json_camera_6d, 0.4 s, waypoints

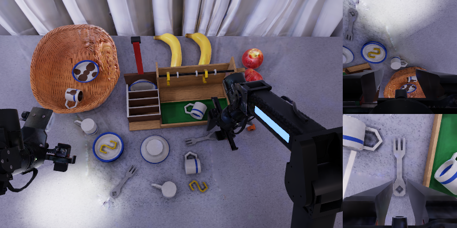R 125 60 802, -34 45 82, -25 -89 38, 22. L -294 92 614, -3 5 100, -99 -16 -2, 62. Camera 804, 1 -40 -92
{"right": {"position": [0.125, 0.060, 0.802], "rotation": [-0.905, 0.072, -0.419, -0.249, -0.889, 0.385], "gripper": 0.022}, "left": {"position": [-0.294, 0.092, 0.614], "rotation": [-0.160, 0.986, -0.056, -0.987, -0.161, -0.018], "gripper": 0.062}}

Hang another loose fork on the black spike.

{"right": {"position": [0.112, 0.077, 0.833], "rotation": [-0.906, 0.074, -0.416, -0.249, -0.889, 0.385], "gripper": 0.023}, "left": {"position": [-0.294, 0.092, 0.614], "rotation": [-0.159, 0.986, -0.056, -0.987, -0.160, -0.018], "gripper": 0.062}}
